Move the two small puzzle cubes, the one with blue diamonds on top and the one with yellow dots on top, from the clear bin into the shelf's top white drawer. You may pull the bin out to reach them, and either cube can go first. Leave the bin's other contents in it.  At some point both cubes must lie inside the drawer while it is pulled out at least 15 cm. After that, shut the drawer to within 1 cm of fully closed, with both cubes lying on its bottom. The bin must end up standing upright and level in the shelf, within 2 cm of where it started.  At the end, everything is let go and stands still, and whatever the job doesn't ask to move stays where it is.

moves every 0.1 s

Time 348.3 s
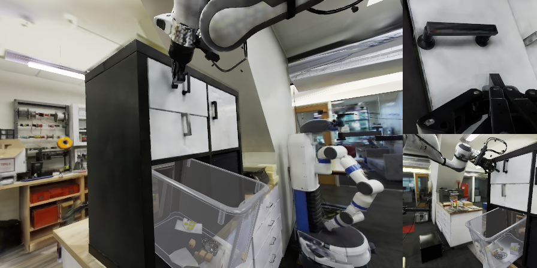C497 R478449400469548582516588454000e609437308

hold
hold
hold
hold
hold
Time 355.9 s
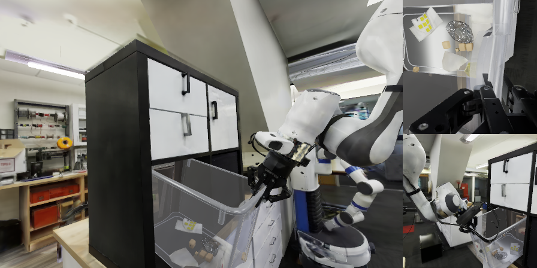C497 R536549377457584534566555448017e639428316

hold
hold
hold
R495493502498500498490
R489487506496500495490
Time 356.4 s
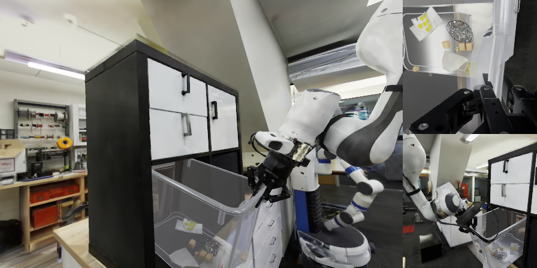C497 R535549376457584533565554447017e639428316

R481478511494500492490
R476472516493499489490
R471470521493498488490
R468471524493498488490
R464475527494497489490
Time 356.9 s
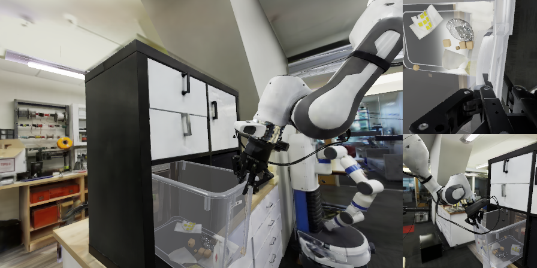C497 R527540382466591525570542442017e637428315

R460477530494498490490
R456484533497498492490
R453490535499498494490
R460496531500498496490
R460499530500498497490
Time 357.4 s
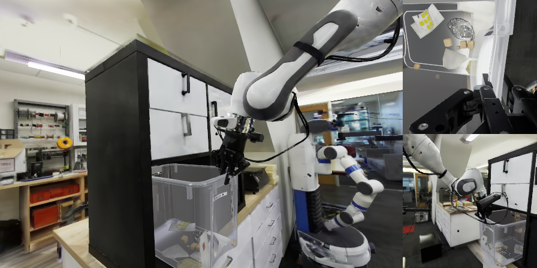C497 R515535391472594521573535441017e621432312

R462498528500498498490
R464497525499498498490
R472498519
R475498516
R478498513
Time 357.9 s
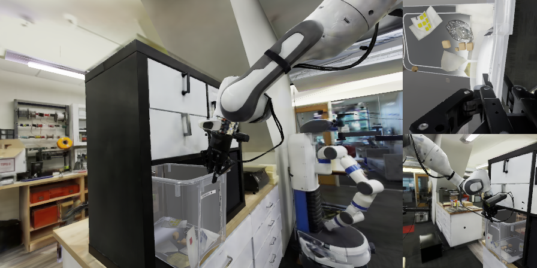C497 R506535398474594522573534441017e609437312

R479498512
R481498510499497500490
R482498509498497500490
R485498506498497500490
R486498505498498500490
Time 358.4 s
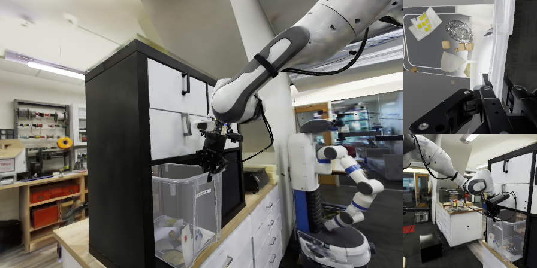C497 R502535402475594522574534441017e604440314

R486498505498498500490
R485499505498498501490
R486499504498498501490
R489499503498498501490
R491499501498497501490
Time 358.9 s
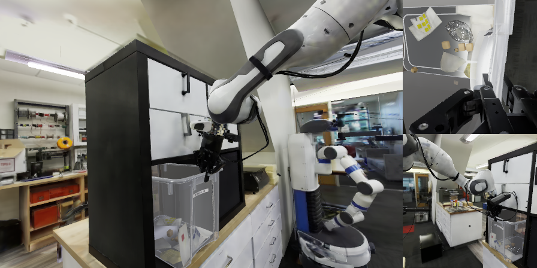C497 R500535403475594523573534441017e602442314

R492499500498497500490
R493498500498498500490
R493498499498498500490
R494499499498498500490
R496499498
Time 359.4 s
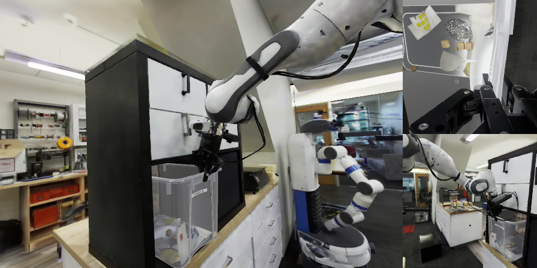C497 R498535404474594521574534442017e601443315

R497499498
R499499498
R500499498
R501498498
R501498498
R501498498
R501498498
R501498498
R501498498
R501498498
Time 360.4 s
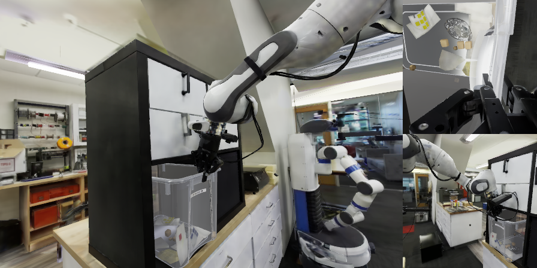C497 R498535404474594521574533442017e600443315

R501499498500499500531
R501499498500499500531
R501499498500500500530
R502499499499501501522
R506488498499502501514
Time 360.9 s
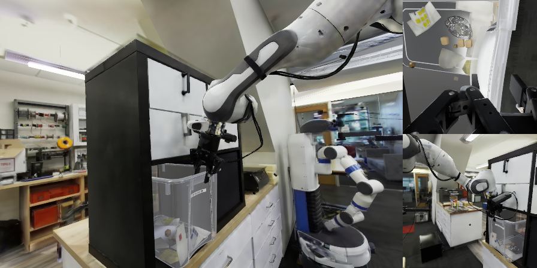C497 R497535403474594521576533444043e600443315

R510477496499502501505
R516471490500502502505
R522469485502502503506
R531480473504502507520
R538491464506502511516
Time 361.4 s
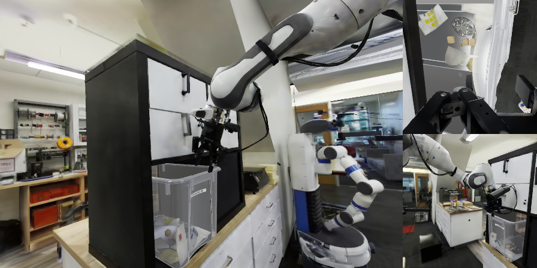C497 R500525402471593523575537445056e607439313

R542500458508502513526
R543505453507501515517
R536506456504501513515
R529505460501500512506
R519502471499500509505
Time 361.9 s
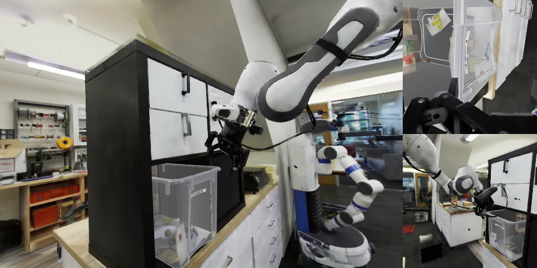C497 R511525392462586534569551449088e628430313

R511500481499500507500
R505499488499500506500
R501499492499501505500
R500500494499501504500
R499500495500501503500
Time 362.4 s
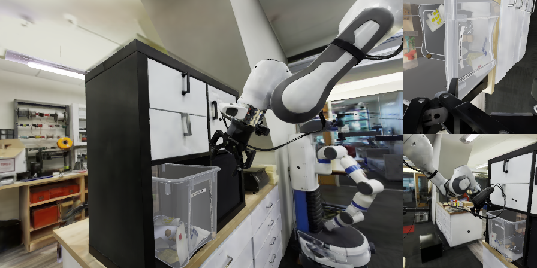C497 R514525388458584533567554449087e634428315

R500501496
R500500497
hold
hold
hold
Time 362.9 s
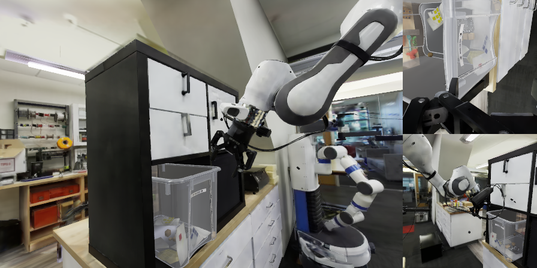C497 R514525387456584533566555449087e635428315

hold
hold
hold
hold
hold
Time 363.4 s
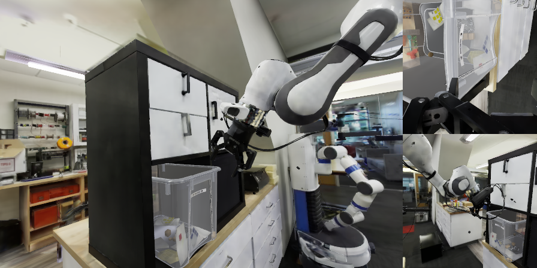C497 R514525387456584533566555449087e635428315

hold
hold
hold
hold
hold
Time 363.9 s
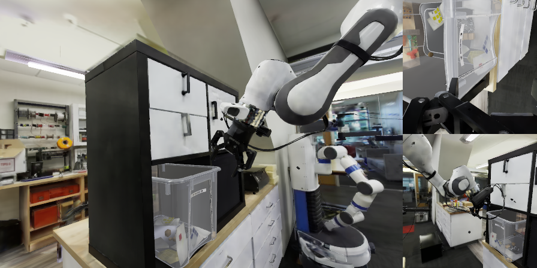C497 R514525387456584533566555449087e635428315

hold
hold
hold
hold
hold
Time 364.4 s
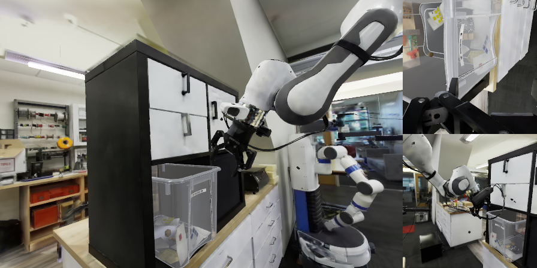C497 R514525387456584533566555449087e635428315

done
